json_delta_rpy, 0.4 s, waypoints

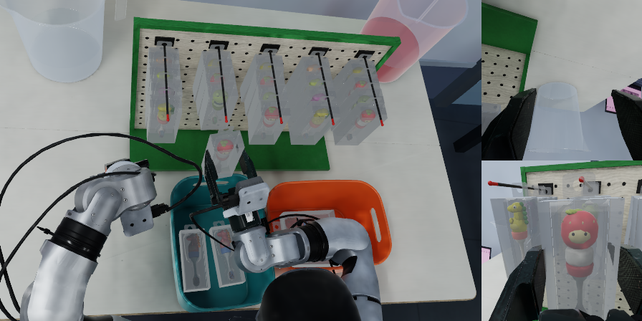R 326 54 282, 94 28 17, 28 -96 1, 49. L 308 230 214, 43 18 -89, -36 93 1, 61. Camera 8 211 978, 39 -24 -89, -7 -97 23

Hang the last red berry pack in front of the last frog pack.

{"right": {"position": {"x": -0.5, "y": 0.1, "z": 6.7}, "rotation": {"roll": 1.1, "pitch": -0.8, "yaw": 1.1}, "grip": 0.12}, "left": {"position": {"x": 0.0, "y": -0.7, "z": 0.4}, "rotation": {"roll": -0.3, "pitch": -0.1, "yaw": 0.1}, "grip": 0.73}}
